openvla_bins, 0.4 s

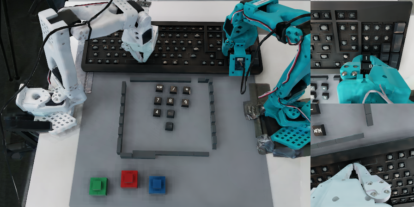R -45 -111 667, 1 42 91, -97 -20 11, 0. L 172 -120 661, 3 39 92, 100 2 -4, 14. Camera 582, -1 -42 -91

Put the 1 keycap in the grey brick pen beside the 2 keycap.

128 127 127 128 128 128 0 128 124 121 122 131 127 0
